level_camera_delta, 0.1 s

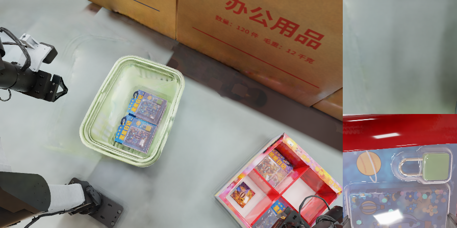R 293 702 -96, -9 100 4, -74 -4 -67, 66. L -334 545 278, 12 94 31, 95 -1 -32, 82. Camera 783, 0 94 34, 100 0 0

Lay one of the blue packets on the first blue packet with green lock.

R508505500489501496489 L500500500500500500501
